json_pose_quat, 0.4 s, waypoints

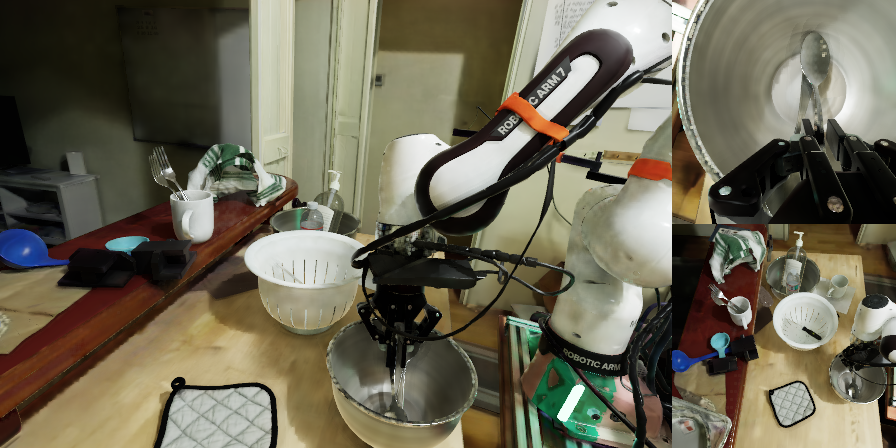R 286 180 86, -10 23 -97, 92 40 -1, 20. Camera 218 638 477, 35 -87 -35, -92 -40 6
{"arm": {"position": [0.286, 0.180, 0.086], "rotation": [0.107, -0.545, -0.829, -0.067], "gripper": 0.020}}

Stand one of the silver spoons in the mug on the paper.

{"arm": {"position": [0.293, 0.187, 0.073], "rotation": [0.110, -0.537, -0.834, -0.068], "gripper": 0.021}}
